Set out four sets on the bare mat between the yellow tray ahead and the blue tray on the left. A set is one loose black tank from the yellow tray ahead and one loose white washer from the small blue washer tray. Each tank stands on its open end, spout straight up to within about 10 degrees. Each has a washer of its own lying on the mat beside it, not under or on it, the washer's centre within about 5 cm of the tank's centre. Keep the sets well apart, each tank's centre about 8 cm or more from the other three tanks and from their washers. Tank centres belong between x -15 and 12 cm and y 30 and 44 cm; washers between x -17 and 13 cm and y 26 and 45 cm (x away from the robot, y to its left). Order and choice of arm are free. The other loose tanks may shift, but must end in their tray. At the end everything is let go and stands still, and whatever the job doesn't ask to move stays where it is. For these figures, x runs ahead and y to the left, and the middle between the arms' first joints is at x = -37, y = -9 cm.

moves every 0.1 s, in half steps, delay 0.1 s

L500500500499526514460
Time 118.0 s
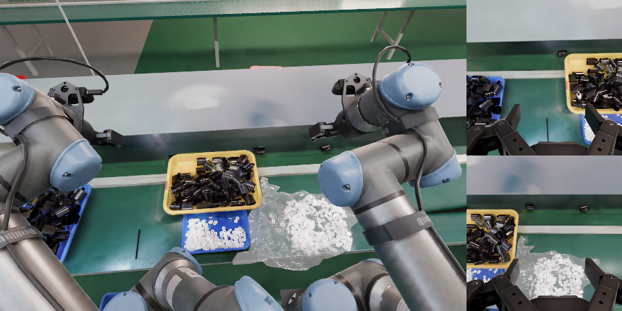C551 R569628369495587549600501509088 L414627361495588548600501507087

L500500500497550528460
L500500500495584546460
L500500500494596552460
L500498500495606556462
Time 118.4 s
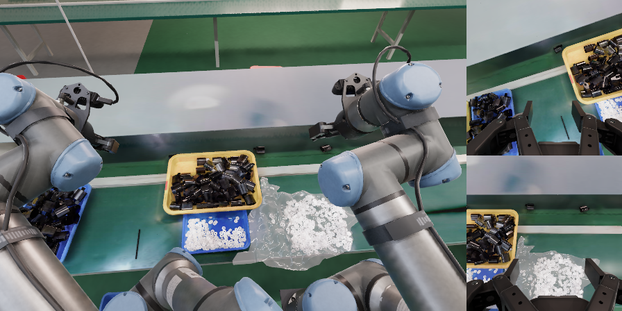C551 R569628369495587549600501509088 L414627361495588547594520473051

L500498500495604556473
L500498500497566536487
L500500500499528516500
hold
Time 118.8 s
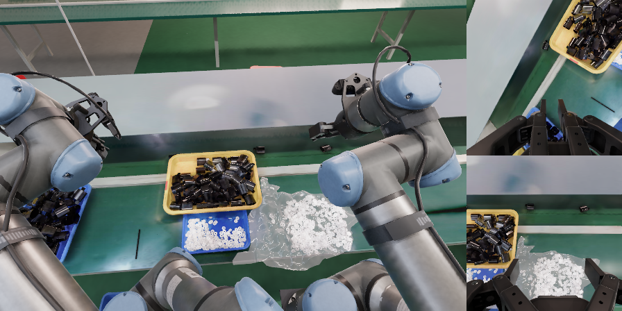C551 R569628369495587549600501509088 L414627361495588548558541430018

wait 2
L504504503500504502500
L514522511495516503500
L531548520490532508500
L549576530486550511500
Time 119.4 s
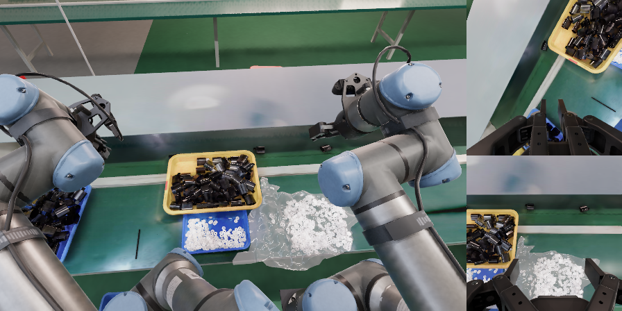C551 R569628369495587549600501509088 L416629362497588546554541426018

L568598536485566515500
L589618536482580519500
L610634530481592523500
L629646517479600524500
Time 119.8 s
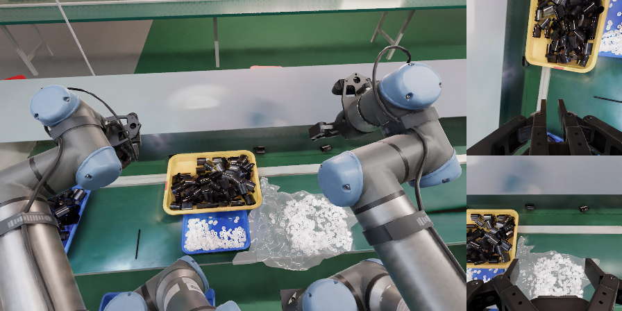C551 R569628369495587549600501509088 L429647368505593537514536408018

L642654501479608524500
L650658483481610523500
L650656462483612523500
L643648445484608521500
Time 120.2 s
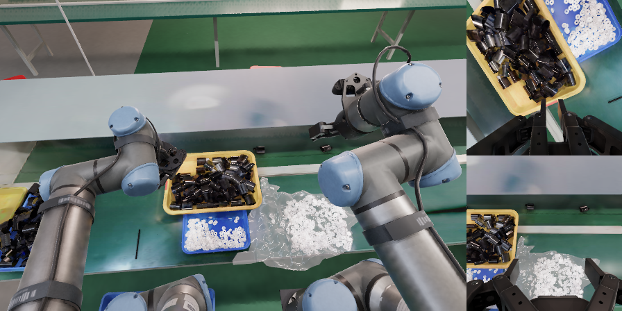C551 R569628369495587549600501509088 L454675368510598520448522417018

L630638430484604521500
L613624422486596520500
L593606420489586516500
L573586427491570513500
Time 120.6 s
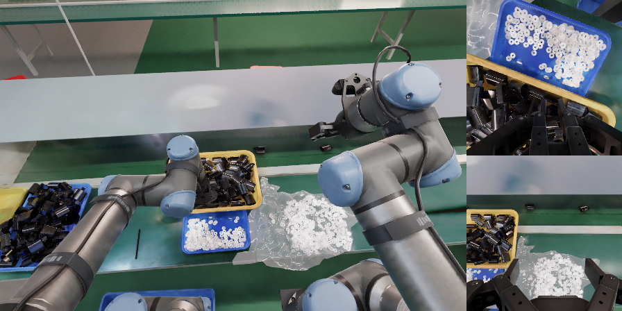C551 R569628369495587549600501509088 L477699355505600505407506464018

L550564441492552509500
L530540461495532507500
L511516484497516504500
L503504496
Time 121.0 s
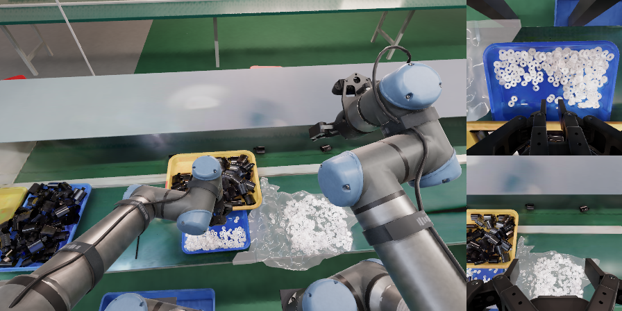C551 R569628369495587549600501509088 L486710345500600500400500494018

hold
hold
hold
L509518506
L530556514
